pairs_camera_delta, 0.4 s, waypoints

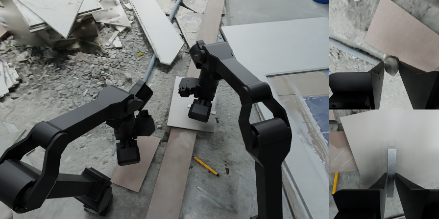R 129 -4 794, -1 58 82, 33 -77 55, 11. L -123 104 736, -10 50 86, 21 86 -47, 21. Camera 716, 0 -59 -81

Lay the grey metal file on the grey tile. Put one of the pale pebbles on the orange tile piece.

R: position x=-22 y=-8 z=+21 rotation rx=-0.1 ry=-5.3 rz=-7.0 grip=-11 | L: position x=+18 y=+75 z=-30 rotation rx=-0.5 ry=-6.2 rz=-7.8 grip=-10
